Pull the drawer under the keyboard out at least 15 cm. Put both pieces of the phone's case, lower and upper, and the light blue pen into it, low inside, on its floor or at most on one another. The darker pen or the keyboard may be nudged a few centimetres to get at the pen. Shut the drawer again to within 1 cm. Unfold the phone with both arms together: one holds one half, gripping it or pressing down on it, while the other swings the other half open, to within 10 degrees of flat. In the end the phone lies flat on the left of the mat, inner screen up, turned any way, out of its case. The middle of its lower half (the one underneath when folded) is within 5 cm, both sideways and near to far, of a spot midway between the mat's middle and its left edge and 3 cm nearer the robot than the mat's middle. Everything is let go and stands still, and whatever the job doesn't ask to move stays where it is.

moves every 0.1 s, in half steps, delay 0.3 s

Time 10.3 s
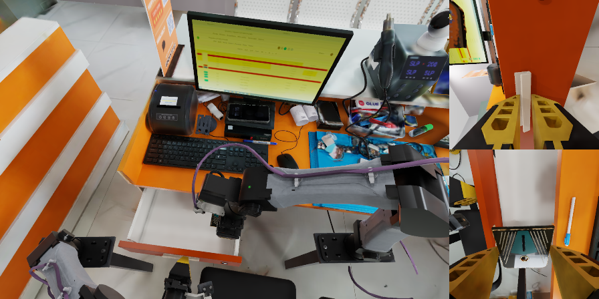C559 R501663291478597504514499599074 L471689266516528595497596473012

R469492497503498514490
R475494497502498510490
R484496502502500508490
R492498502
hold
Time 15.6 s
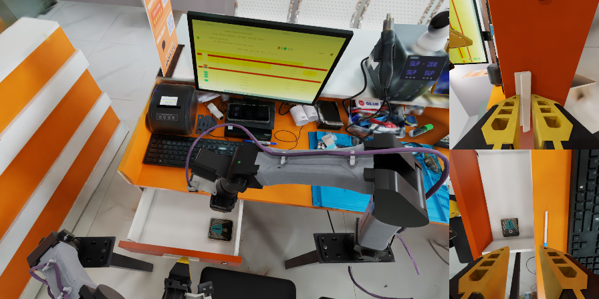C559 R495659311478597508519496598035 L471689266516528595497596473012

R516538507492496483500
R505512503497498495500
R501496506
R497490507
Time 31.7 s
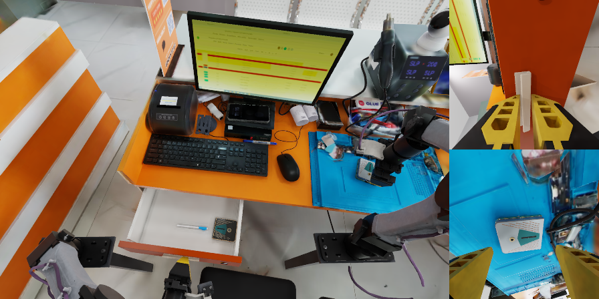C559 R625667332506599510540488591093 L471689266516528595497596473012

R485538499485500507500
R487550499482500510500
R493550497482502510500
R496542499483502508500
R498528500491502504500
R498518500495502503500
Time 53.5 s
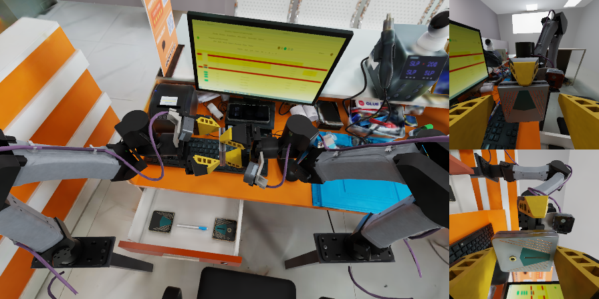C559 R497623323400501498499400501079 L497617324600498500500500400092

L501504504
L501502504
hold
hold
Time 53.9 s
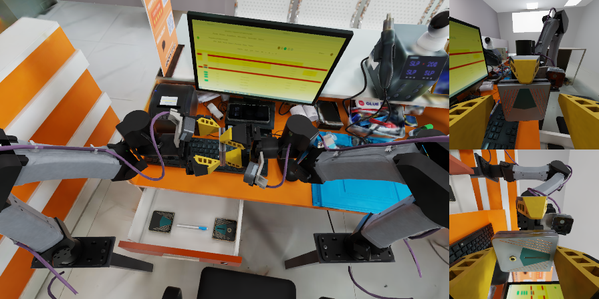C559 R497623323400501498499400501079 L497618324600499500500498400092

hold
hold
hold
L500500500502500500464
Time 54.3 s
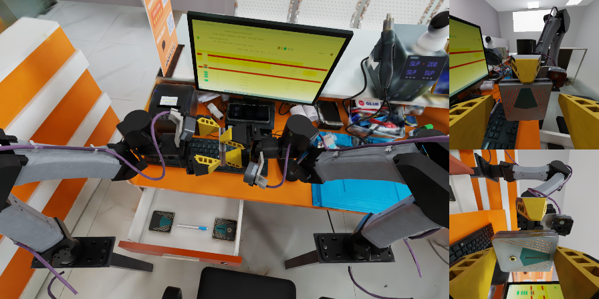C559 R497623323400501498499400502079 L498619324600500500500498400092

L500500500502500500464
L500500500500500500482
L500500500500500500487
L500500500500500500487
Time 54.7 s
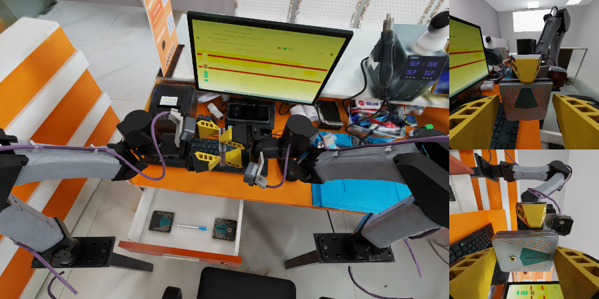C559 R497623323400501498499400502079 L498619324600500501501499400070

L500500500500500500487
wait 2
R500500500500500500516
R500500500500500500516
R500500500500500500512
L500488498
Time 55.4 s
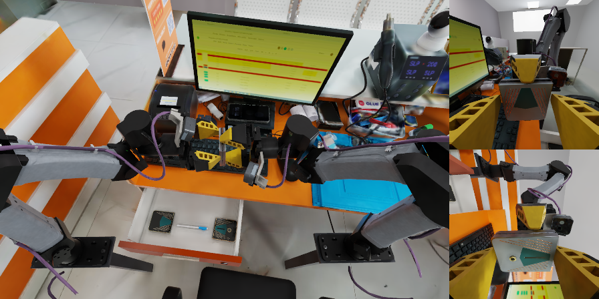C559 R497622323400501498499400501081 L498619324600500501501499400070

L500488498
L500488498
R498502500499500496500 L500488498
R494502501500500492500 L500488498
R488502503499500488500 L500488498
R484500504501498485500 L498488498
R482498502500498484500 L498490498
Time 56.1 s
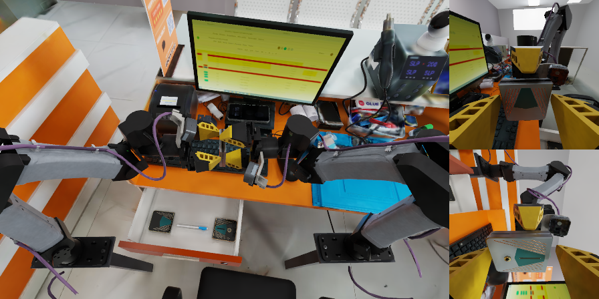C559 R497623323400502498498400501093 L498620324600502501501497400070

R484500500500498482500 L498490498
R487502497500498484500 L498490498
R488500494501498485500 L498490498
R492496492502498489500 L498490498
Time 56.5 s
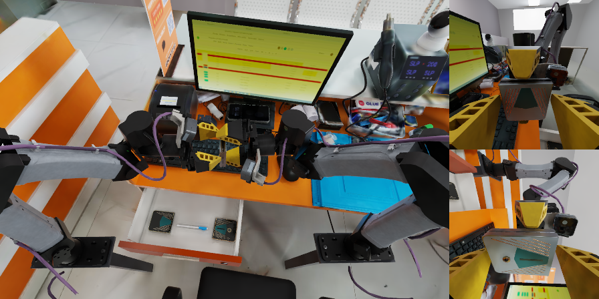C559 R495623325400508497492400502093 L498620324600502501501497400070

R494492491503498493500 L498490498
R496488491 L498490498
R496486491 L498490498
R496484491 L498492498
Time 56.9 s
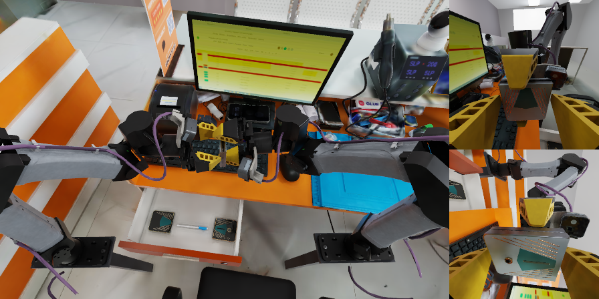C559 R494625325401513497487401503093 L498620324600502501501497400070

R496482491 L498492500
R496482493 L500496500
R499488494
R500498498
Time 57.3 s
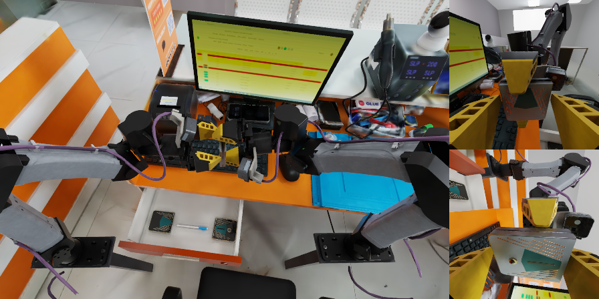C559 R494625325401514496486401502093 L498619324600501501501498400070

R500504500
R500504500
hold
hold
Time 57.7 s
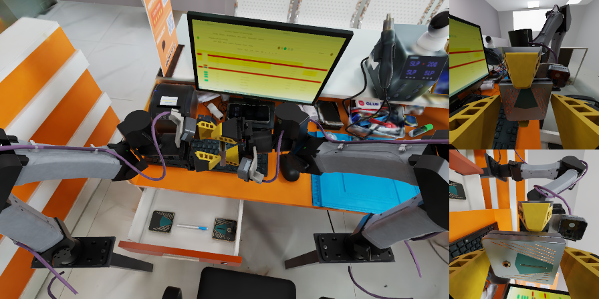C559 R493623324401514496486401501093 L498619324600500501501499400070

hold
R498494498
R496488499
R495480497
R495474497
R508478498
R518482500499500504500
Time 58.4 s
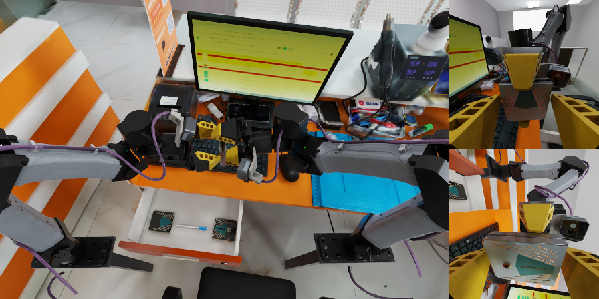C559 R493622324401514496486401501093 L498619324600500501501499400070

R531480499499500506500 L500504500
R538480498500498508500 L500506500
R551480497500498510500 L500510500
R554476496499496513500 L500510500
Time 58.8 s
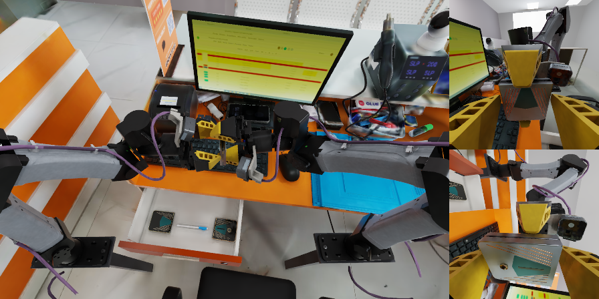C559 R493621324401515497485401502093 L498618324600499501501500400070

R558472495500496516500 L500510500
R560466495500496518500 L500510500
R560456495501494522500 L500510500
R558446493501494522500 L500508500
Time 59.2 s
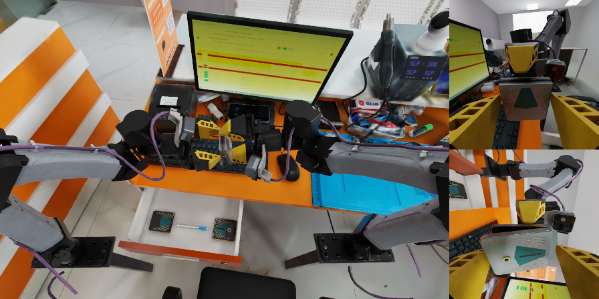C559 R500619324401513499487401503093 L498618324600499501501500400070

R552434492503494524500 L500506500
R545424492505494523500 L500506500
R533414491507494523500 L500506500
R522410489507494521500 L500506500
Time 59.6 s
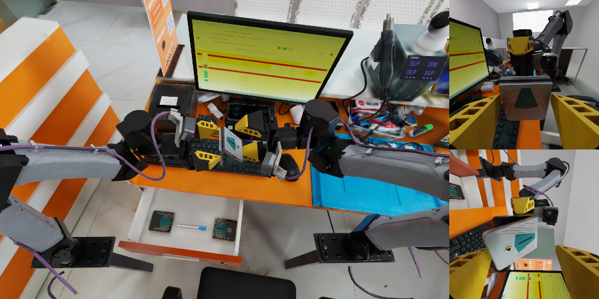C559 R508616325400507499493400505093 L498618324600499501501500400070

R504412489506494517500 L500504500
R492410494504494516500
R476420495503496512500
R464434496500496508500
